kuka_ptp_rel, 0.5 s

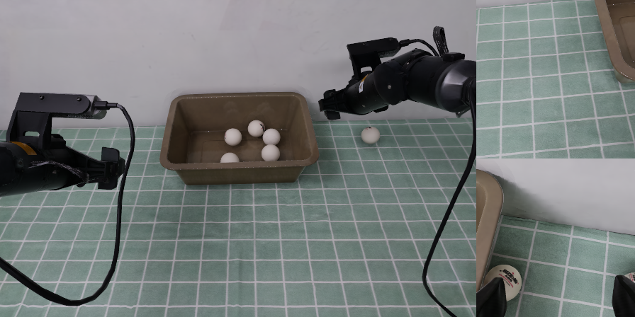R joints 15 120 -92 -13 25 13, 552 -183 135, 66 7 -75, 16 -99 5, 62. L joints -4 75 -43 -12 18 11, 355 258 191, 70 -8 -71, -11 -99 1, 99. Camera 10 22 557, 69 2 -72, 0 -100 -3

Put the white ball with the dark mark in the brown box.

R: PTP_REL {A1 -8.40, A2 3.04, A3 5.38, A4 9.37, A5 -6.92, A6 -10.62}
R: GRIP(65.8)
L: GRIP(100.4)
